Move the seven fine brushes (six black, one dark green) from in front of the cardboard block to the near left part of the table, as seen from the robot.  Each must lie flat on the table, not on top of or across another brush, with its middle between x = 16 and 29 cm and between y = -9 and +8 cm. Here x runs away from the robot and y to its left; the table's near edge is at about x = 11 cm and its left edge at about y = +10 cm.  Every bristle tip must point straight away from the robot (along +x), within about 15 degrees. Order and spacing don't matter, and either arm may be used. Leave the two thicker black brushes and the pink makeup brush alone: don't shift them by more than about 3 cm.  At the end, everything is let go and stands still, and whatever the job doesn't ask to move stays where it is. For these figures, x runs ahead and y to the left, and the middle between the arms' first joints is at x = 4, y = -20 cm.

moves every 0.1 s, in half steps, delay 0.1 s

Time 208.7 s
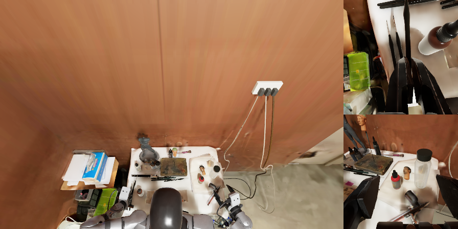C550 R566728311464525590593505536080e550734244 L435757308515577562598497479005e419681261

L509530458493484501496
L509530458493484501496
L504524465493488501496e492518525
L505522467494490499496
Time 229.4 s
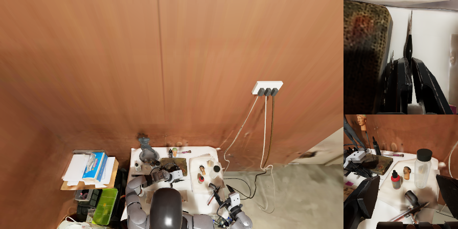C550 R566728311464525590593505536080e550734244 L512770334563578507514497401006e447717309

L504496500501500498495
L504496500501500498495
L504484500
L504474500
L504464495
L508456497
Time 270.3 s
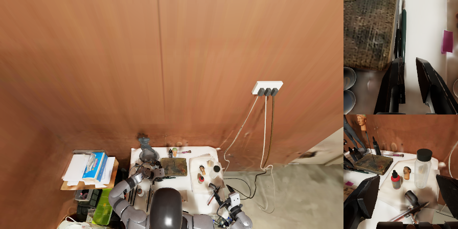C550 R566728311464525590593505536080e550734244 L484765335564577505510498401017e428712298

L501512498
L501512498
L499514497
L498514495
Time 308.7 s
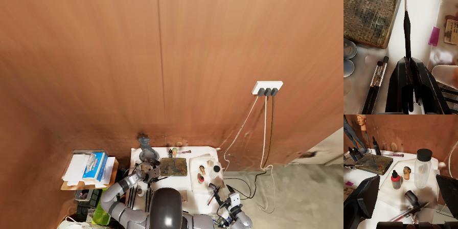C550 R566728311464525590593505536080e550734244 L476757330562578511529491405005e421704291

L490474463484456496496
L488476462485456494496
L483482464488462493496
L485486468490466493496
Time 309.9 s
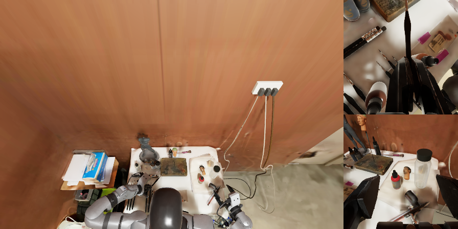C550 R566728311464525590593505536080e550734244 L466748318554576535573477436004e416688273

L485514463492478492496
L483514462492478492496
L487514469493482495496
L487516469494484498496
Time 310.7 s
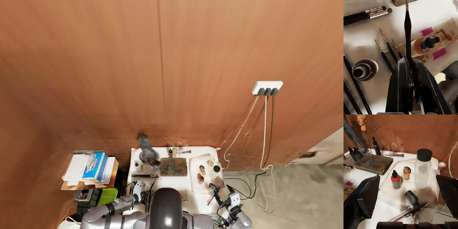C550 R566728311464525590593505536080e550734244 L462750310550575544584471455004e418681267

L484526465494480498496
L486532466494480499497
L486534466494480499497
L484536467495478502496
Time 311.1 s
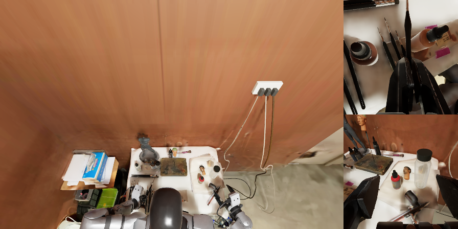C550 R566728311464525590593505536080e550734244 L460753306546574549588469464004e418681268

L486528472495484502497
L487530475494484504497
L484532476495482507497
L486538472493478506497
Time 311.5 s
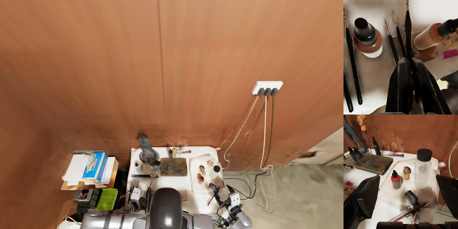C550 R566728311464525590593505536080e550734244 L458757304539574555592471473004e417685269

L484530476493482506497
L486528477492484508497
L486528477494486508497
L489530476492486508497
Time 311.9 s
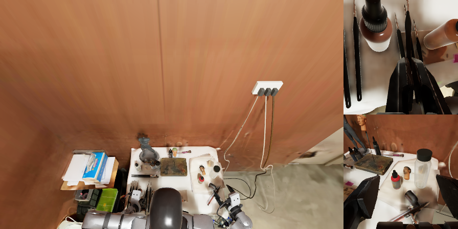C550 R566728311464525590593505536080e550734244 L456761304531575559595474484004e415691270

L488528477493488506497
L490526476493492506497
L495526476492494503497
L495524476492496503497
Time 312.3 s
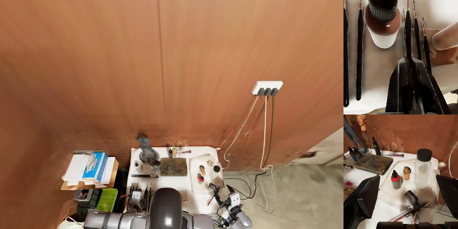C550 R566728311464525590593505536080e550734244 L454764304524575561597477490004e415695271

L496522474492496503497
L496522474492496503497
L498518475493498501497
L499516476491500501497
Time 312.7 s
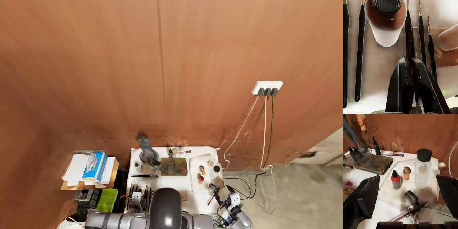C550 R566728311464525590593505536080e550734244 L454766304522576562597478492004e415698271

L500518474491500501497
L501520472491502501497
L500520474491502501497
L498518473491500501497
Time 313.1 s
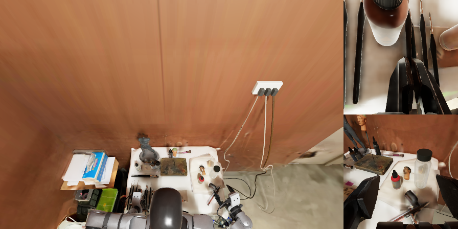C550 R566728311464525590593505536080e550734244 L454767304521576562597479493004e415700272

L502518475492500499497
L500518474491500501497
L498518473491500501497
L499518471491502501497
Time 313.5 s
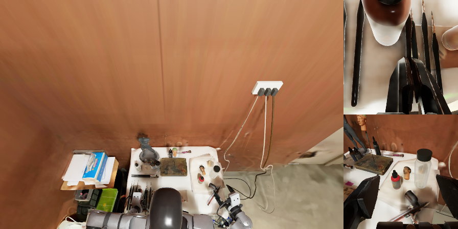C550 R566728311464525590593505536080e550734244 L454769304521576562597479493004e415701272

L501520472491502501497
L501518472491502501497
L501516472492500499497
L500516474491500501497
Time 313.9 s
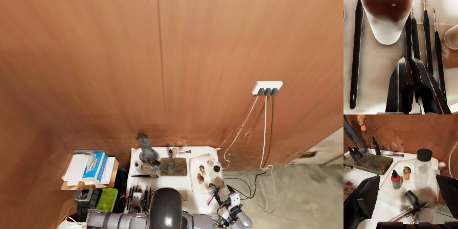C550 R566728311464525590593505536080e550734244 L454770304521576562597479493004e415702272

L501516472491502501514
L500516470488502502506
L500516470488502502500
L495516470488502503500
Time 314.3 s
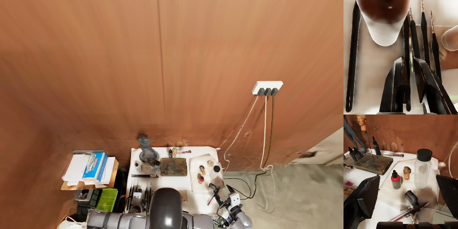C550 R566728311464525590593505536080e550734244 L454770305523574563597477492011e415702272

L497516471490502502500
L498516469490502502500
L497516471490502502500
L498516469488502502500
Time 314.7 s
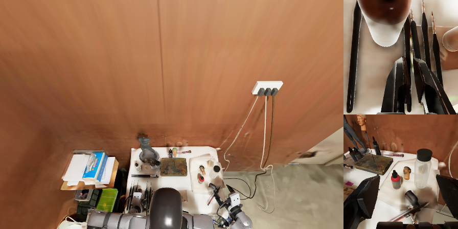C550 R566728311464525590593505536080e550734244 L454770305522574563597477492009e415702272

L498516469488502502500
L496516468488502503500
L496516468488502503500
L496516468488502503500
L498516469488502502500
L498516469488502502500
L498516469488502502500
L494502469488502503500
L492488468488502503500
L494480469488500502500
L501478472490500498500
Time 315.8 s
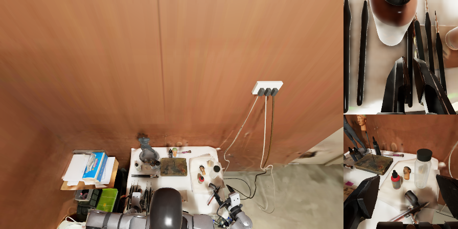C550 R566728311464525590593505536080e550734244 L452768304520576562598480493009e415699271

L505476474492510494511
L505472474491520490511
L509466473489530489522
L514464473488534488516
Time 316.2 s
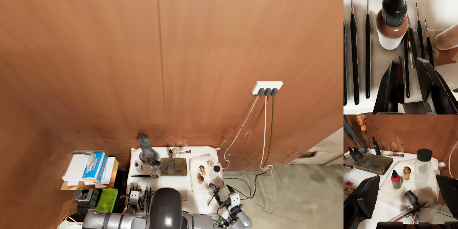C550 R566728311464525590593505536080e550734244 L452761304527575560596477485022e415691270

L515480476489522491509
L513498475488510493500
L508508477489502495500
L502508479490500498500
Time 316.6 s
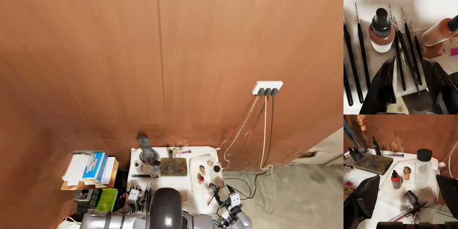C550 R566728311464525590593505536080e550734244 L454757303537575555593473474034e417683268

L500508480492498499500
L500508480494498499500
L499508482494498499500
L498510480492498499500
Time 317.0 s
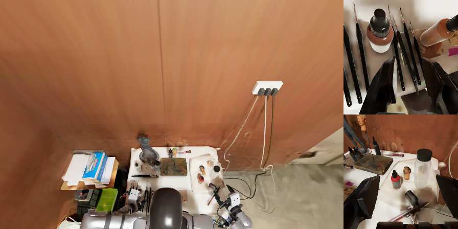C550 R566728311464525590593505536080e550734244 L454757303538575555593473474034e417683268

L499512478491500501500
L499512478491500501500
L499512478491498501500
L499510478491498501500
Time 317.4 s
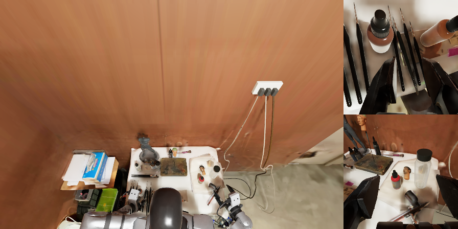C550 R566728311464525590593505536080e550734244 L454757303538575555592472474034e417683268

L499510478492500499500
L500510478492500499500
L498510480491500501500
L496512479491498501500
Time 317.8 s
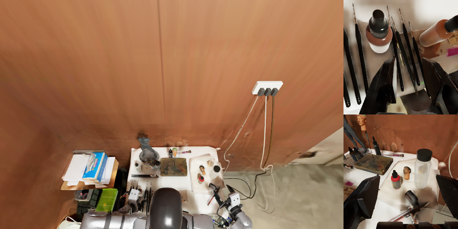C550 R566728311464525590593505536080e550734244 L454756303538574555592472474034e417683268

L496512479491498501500
L497510481493498501500
L497510481493498501500
L498510480491498501500
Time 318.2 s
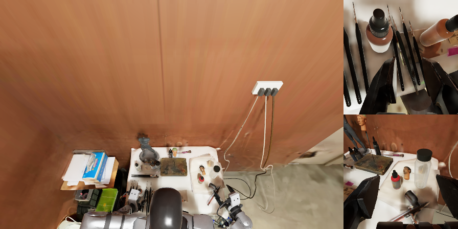C550 R566728311464525590593505536080e550734244 L454757303538575555592472474034e417683268

L498510480492500499500
L500510480492500499500
L498510480493498501500
L495510481493498501500
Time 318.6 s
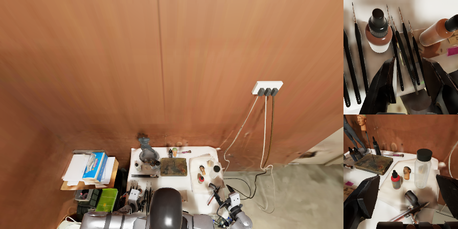C550 R566728311464525590593505536080e550734244 L454757303538575555592472473034e417683268

L498510480493498501500
L500510478492500499500
L500510478492500499500
L500510478492500499500
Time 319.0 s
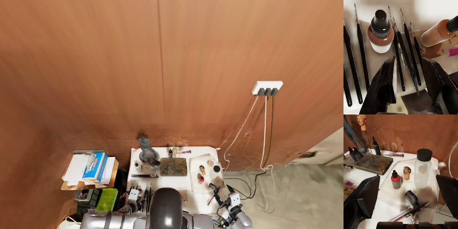C550 R566728311464525590593505536080e550734244 L454757303538574555593473474034e417683268

L498512480491498501500
L498512480491498501500
L498512480491498501500
L498510480491498501500
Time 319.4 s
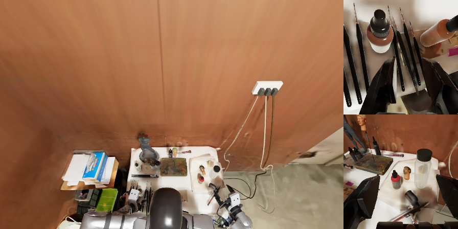C550 R566728311464525590593505536080e550734244 L454757303538574555592473474034e417683268

L498510480492498499500
L499508482494500499500
L499508482494500499500
L498508484494500499500
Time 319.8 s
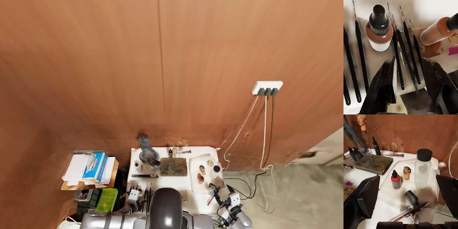C550 R566728311464525590593505536080e550734244 L454757303538575554592472474034e417683268

L498508484494500499500
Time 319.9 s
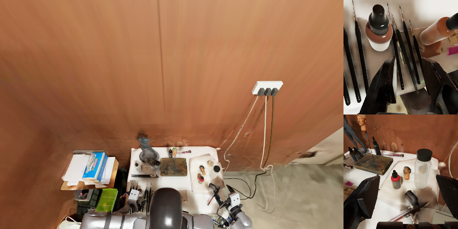C550 R566728311464525590593505536080e550734244 L454757303538575554592472474034e417683268

done
